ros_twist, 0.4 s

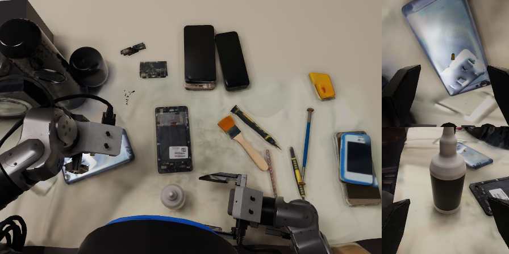R 142 -28 63, 9 96 -26, 100 -10 0, 78. L 224 195 57, 0 -6 -100, -100 0 0, 66. Camera 105 -10 703, 27 2 -96, 7 -100 0

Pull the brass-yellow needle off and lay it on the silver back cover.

right_twist: {linear: {x: 0.000, y: -0.008, z: 0.003}, angular: {x: 0.00, y: 0.00, z: 0.00}}
right_gripper: {position: 0.078}
left_twist: {linear: {x: 0.002, y: 0.001, z: 0.013}, angular: {x: 0.00, y: 0.01, z: 0.00}}
left_gripper: {position: 0.080}
